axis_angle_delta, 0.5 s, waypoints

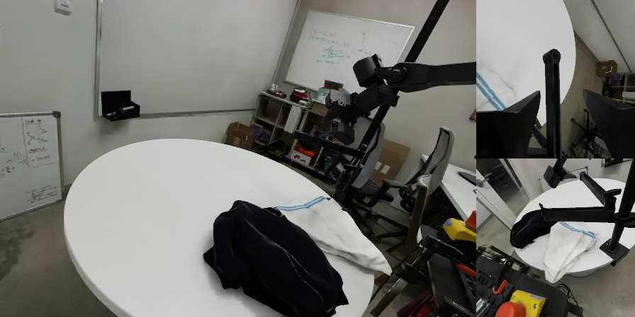R 543 -292 286, 57 -30 -76, 40 -70 58, 56. Camera 392 473 403, 44 -81 -38, -78 -56 28

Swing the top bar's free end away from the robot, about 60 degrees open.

position: -3.7 2.0 6.9; rotation: -0.80 -0.54 -0.27 0.2; gripper: 8.6
